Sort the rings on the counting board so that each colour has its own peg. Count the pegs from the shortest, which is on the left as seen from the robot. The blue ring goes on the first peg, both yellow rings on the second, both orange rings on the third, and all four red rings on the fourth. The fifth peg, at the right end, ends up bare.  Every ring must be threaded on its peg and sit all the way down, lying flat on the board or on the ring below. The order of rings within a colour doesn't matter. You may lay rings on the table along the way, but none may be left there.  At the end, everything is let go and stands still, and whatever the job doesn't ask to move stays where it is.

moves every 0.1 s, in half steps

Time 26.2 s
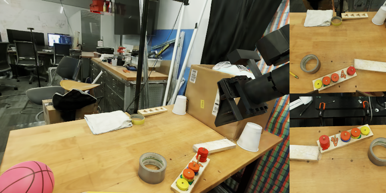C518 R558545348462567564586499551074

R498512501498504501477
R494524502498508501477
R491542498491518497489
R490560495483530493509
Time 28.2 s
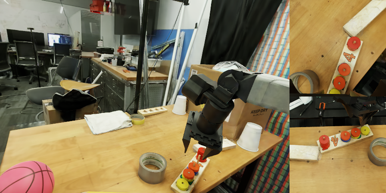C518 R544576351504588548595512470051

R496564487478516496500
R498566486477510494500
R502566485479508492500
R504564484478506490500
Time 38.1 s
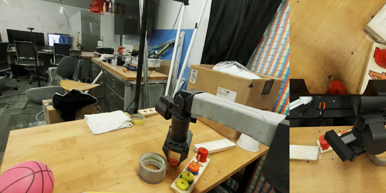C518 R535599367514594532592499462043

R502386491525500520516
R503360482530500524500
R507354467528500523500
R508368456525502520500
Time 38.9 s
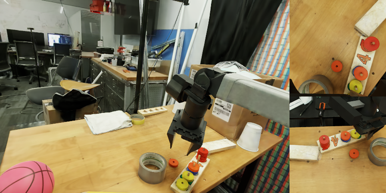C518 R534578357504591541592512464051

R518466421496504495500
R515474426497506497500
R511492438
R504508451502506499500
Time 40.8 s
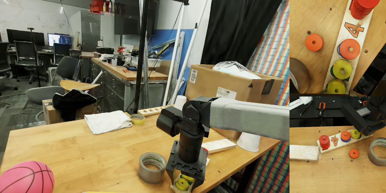C518 R537597341515595528592496462051

R497492505509502502500
R497492505507502502500
R497492505505502503500
R497492505
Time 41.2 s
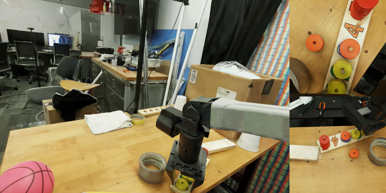C518 R536597341516594530592497461051

R499494504
R501494502
R501492502
R502494501
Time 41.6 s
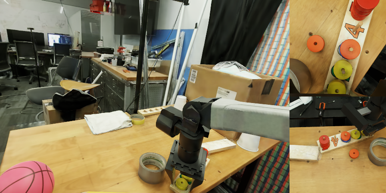C518 R536597341515594531592498461051

R502494499
R500494500
R500494500
R502494499
R502494499
R500494500
R500494500
R498496501501504502471
R496500501501506502471
R496500501501506502484
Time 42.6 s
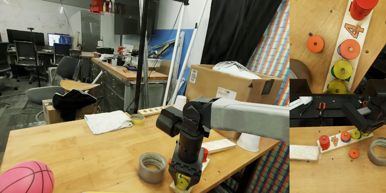C518 R536597341515594531592499460030

R498500501500504500492
R500464500509504508492
R500430500515502516492
R502418499518502518490
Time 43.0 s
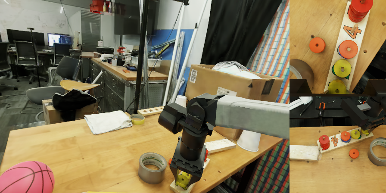C518 R536592341511593535591504459030

R502422499517502516490
R504454505509500508490
R505480511
R512494519
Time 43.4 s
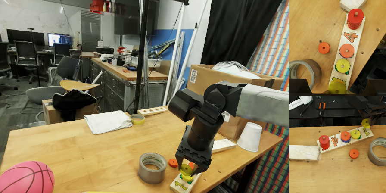C518 R537584342506591541590513459030

R520500525498496494490
R527506534496494493490
R526510536493492492490
R517512528493492492490
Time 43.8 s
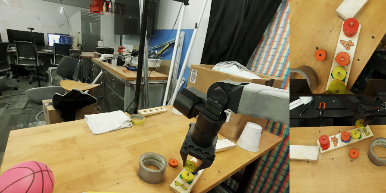C518 R541583346508591541590511458030

R506522521491492492490
R500534513489492491490
R497542511486492489490
R497544511486494489490
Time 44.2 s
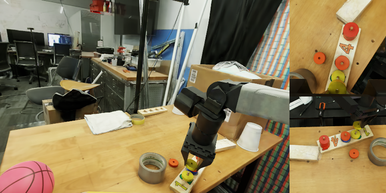C518 R542584347509591540591509459030

R498542513487494491490
R497538511487494491490
R497534511488494493490
R495530510488496495490
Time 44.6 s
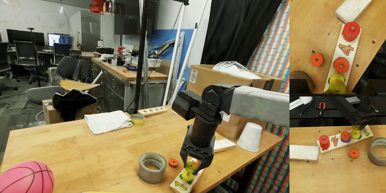C518 R543587348511592538591505460030

R493526506491496497490
R493522504491496497490
R493520504491496497490
R493520504491496498490
R493522504491496497490
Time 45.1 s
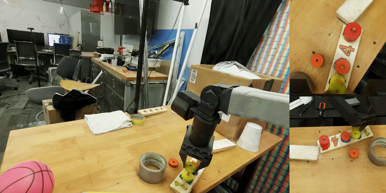C518 R542588349511592537592505460030

R496522501491496497490
R498514501493498498490
R501504498
R501496498
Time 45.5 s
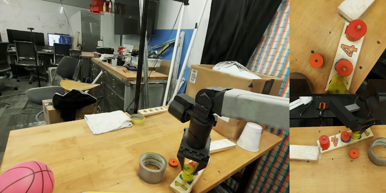C518 R542590350512593535592503461030

R503496497
R503498497
R505500494
R503500497
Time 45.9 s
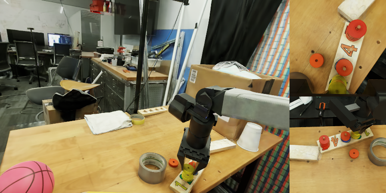C518 R542590350512593534592503461030

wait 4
R502498499499496498490
R504500499499490496490
R504500499499492496490
R502500499499494498490
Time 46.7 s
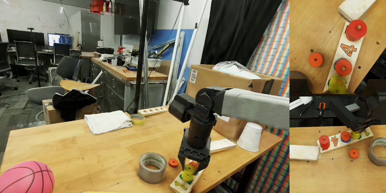C518 R542590349512593534593501464030

R500506500499496498490
R500512500497498497490
R498518501496498495490
R499524502494498495490
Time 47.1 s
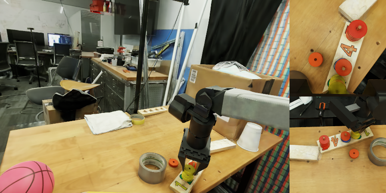C518 R542591349513593534593500464030

R499530502494498493490
R499524502494498495490
R499518502
R498512501
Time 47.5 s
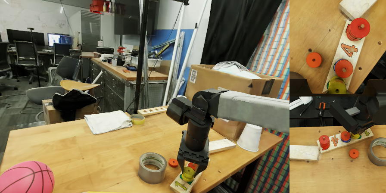C518 R542593349514594532594498465030

R498510501
R498510501
R498510501
R498510501
R498508501
R498504501
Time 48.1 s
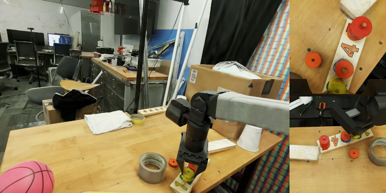C518 R542594349515594531594497465030

hold
hold
hold
R501474502506500507521
R500450500512500511521
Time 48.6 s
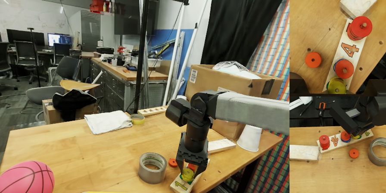C518 R542594349515594531594497465034

R509432508515498514516
R515416516520496517500
R528420531517492514500
R534432544516486510500
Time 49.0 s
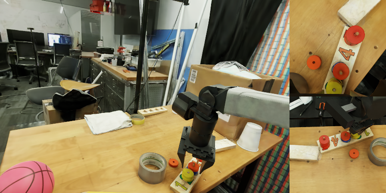C518 R545588352511593534594501467051

R528464544507484504500
R523490535502484501500
R507496523502488501500
R494508516503490503500
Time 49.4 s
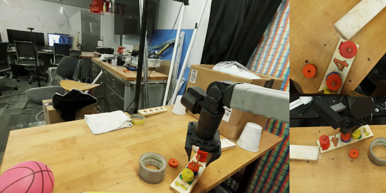C518 R551587356510593534596500472051

R487518512503494503500
R487524512
R492530507500498500500
R495532504
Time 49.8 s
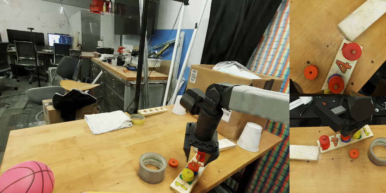C518 R550589357509593535596501473051

R495530504
R494530502498500499500
R496530501497500497500
R495526504
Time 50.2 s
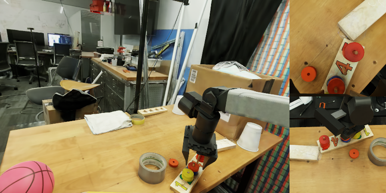C518 R550592357510594533596499473051

R496518501
R496512501
R496510501
R496508501
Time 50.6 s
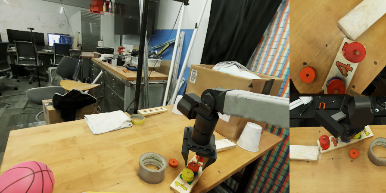C518 R550593357511594532596498473051

R496508501
R496508499
R496504499
hold
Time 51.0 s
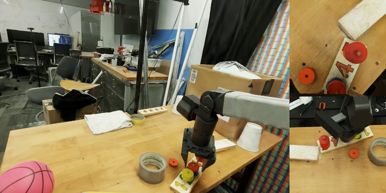C518 R549594358511594532596498473051

hold
hold
hold
hold
R500498500500502500471
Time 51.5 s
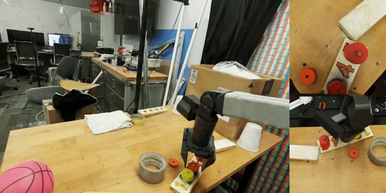C518 R549594358510594533596499473044

R500498500501504502471
R500498500501504502484
R499498498501502502491
R499466498508502506491
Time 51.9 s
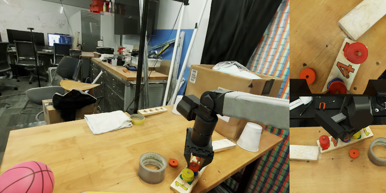C518 R549594358510594533596499473031

R499432498516502512491
R501420498519502515490
R501412498522502516490
R503416497521500515490
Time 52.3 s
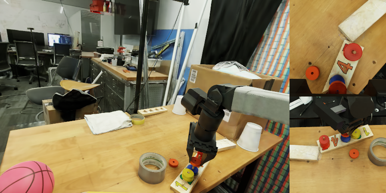C518 R549587357506592538596505472031

R503428495518500511490
R502442506512496505490
R499450517507492502490
R494462542501484496490
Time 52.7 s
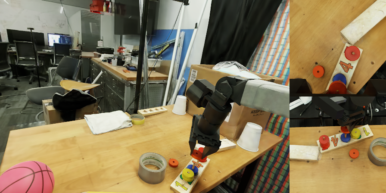C518 R548580359502590544596510474031

R489486560493476490490
R488522571487472485490
R492546565485472484490
R495544554485474486490
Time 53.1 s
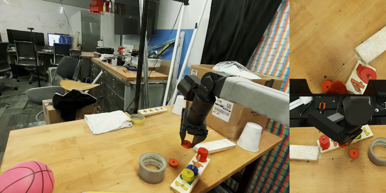C518 R544583372501591542598507483031

R496544541488476489490
R498542530491480492490
R505546515491484492490
R505536515494488493490
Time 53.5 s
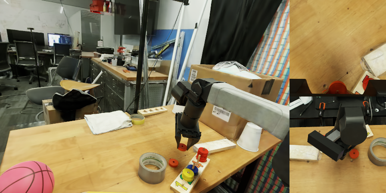C518 R543589376501592539599503490031

R504536513496490495490
R503538511497494497490
R503540511497494497490
R505534511497496497490
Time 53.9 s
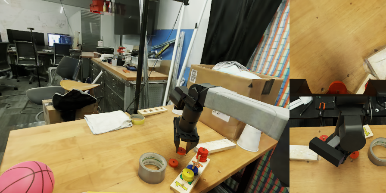C518 R542594377502593537600501493031

R503526511
R503528511497496497490
R507534508494496495490
R507534508493496496490
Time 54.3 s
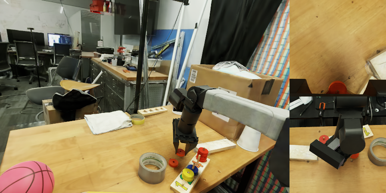C518 R542596377502593536600501493031

R506530507494498495490
R506524507495498497490
R506516507
R506512507
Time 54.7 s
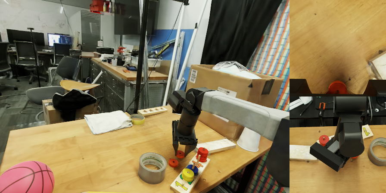C518 R542598377502594535600500493031

R506512507
R506512507
R506510507
R504508505
R499502504
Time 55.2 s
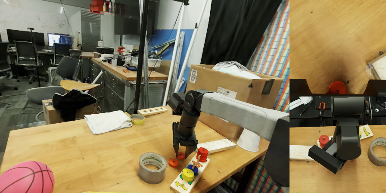C518 R543600378503594533600499494031

R497496503
R497494503
R497494503
R497496503
R497496503
R496496501
R496496501
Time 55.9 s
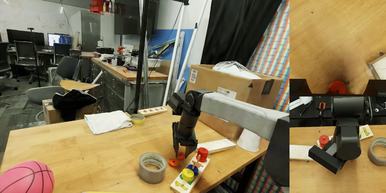C518 R543600378503594533600499494031

R498496501
hold
hold
hold
R496456501512500507520
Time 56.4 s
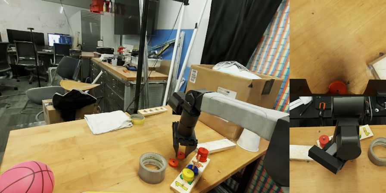C518 R543599378503594534600499494033

R497412503523500514520
R500386494528502517516
R509364481530504518500
R518370461523510514500
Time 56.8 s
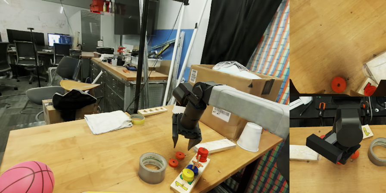C518 R543588378497590543600506494052

R524394447514516511500
R526430434501522504500
R532458419491526497500
R536480412483530493500
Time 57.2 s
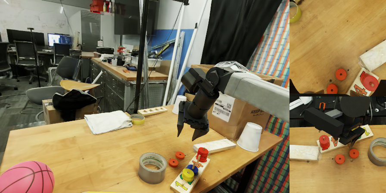C518 R543576374495587548598513488052

R540486411481534491500
R540494417483536493500
R538498426488536493500
R533516436489532493500
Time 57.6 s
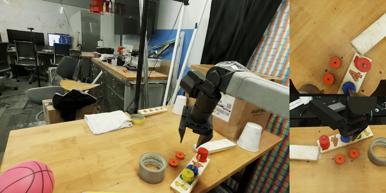C518 R545578366502591542596510474052

R526528446492530494500
R525544453491524492500
R524546463494520493500
R519538473498514494500
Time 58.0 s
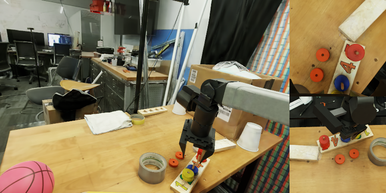C518 R547588359510594532593502464052

R514518485503512497500
R510506491508508500500
R507504496508506500500
R508506493508506498500
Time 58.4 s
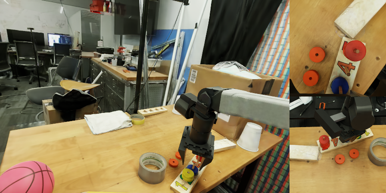C518 R548593358512594531593500462052

R508502493506504498500
R508502493506504498500
R510504491503504497500
R510506491503504495500
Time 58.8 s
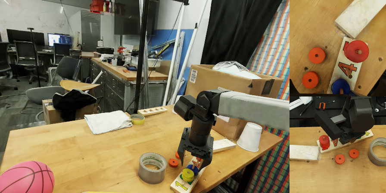C518 R547595359512594531593501462052

R512510490500504494500
R512512490500504494500
R512510490500504494500
R512510490500504494500
R512510490500504494500
R512510490500504494500
R512510490500504494500
R510508491
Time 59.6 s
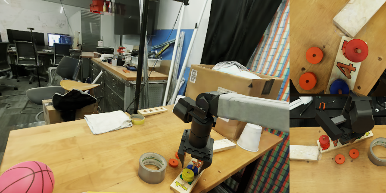C518 R548597358514594530592498462052

R507500494
R504494499
R504494499
R504494499
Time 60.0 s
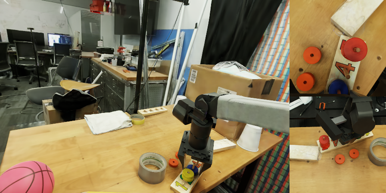C518 R548597358515594531592498461051

R503492497
R501492498
R501492498
R501492498
R501492498
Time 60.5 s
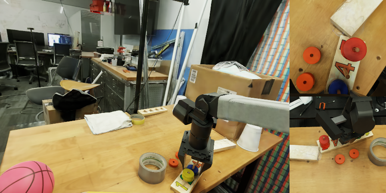C518 R548597358515594531592498460051

R501494498
R501496498
hold
hold
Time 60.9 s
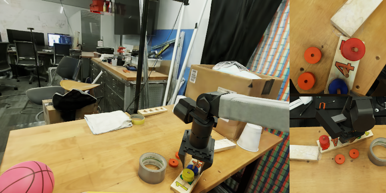C518 R548596358515594532592499460051

hold
R504502501
R507504502498498499500
R507504502
R504504501
R504504501
R504504501
R502502501
R502504501
hold
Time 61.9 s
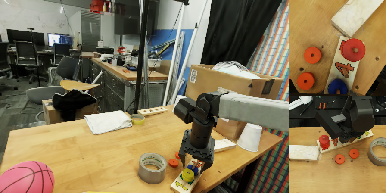C518 R549596358515594532592498462051

hold
hold
hold
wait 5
R499500498498500501470
